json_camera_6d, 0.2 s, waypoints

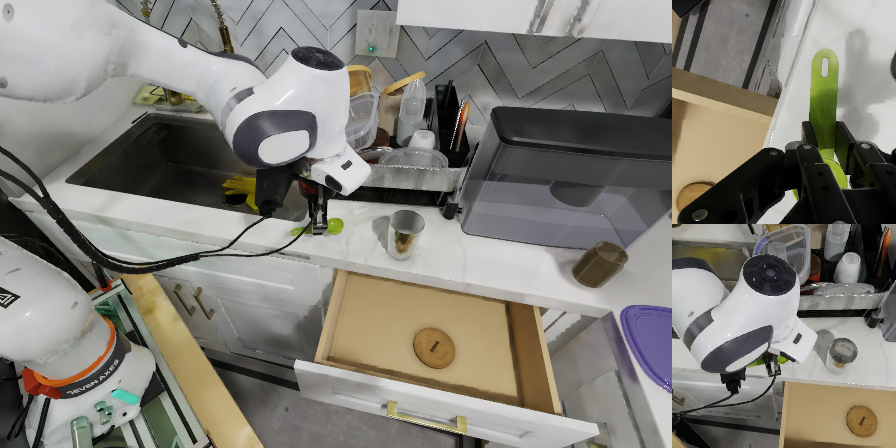R -39 5 670, -6 62 78, -10 -78 62, 19. Camera 782, 0 -68 -73
{"arm": {"position": [-0.039, 0.005, 0.670], "rotation": [-0.993, 0.038, -0.108, -0.097, -0.781, 0.617], "gripper": 0.019}}

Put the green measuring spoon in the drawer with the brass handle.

{"arm": {"position": [-0.045, 0.008, 0.661], "rotation": [-0.994, 0.025, -0.106, -0.087, -0.765, 0.638], "gripper": 0.000}}
